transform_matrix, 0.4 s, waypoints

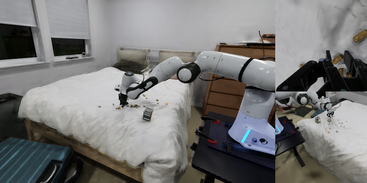R 859 -61 27, 36 -20 -91, -85 33 -41, 29. Camera 172 800 564, 49 -80 -35, -84 -53 4
matrix: -0.382 -0.851 0.361 0.859 -0.922 0.329 -0.202 -0.061 0.053 -0.410 -0.910 0.027; gripper: 0.029

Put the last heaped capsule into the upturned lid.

matrix: -0.382 -0.848 0.368 0.866 -0.923 0.329 -0.201 -0.076 0.049 -0.416 -0.908 0.027
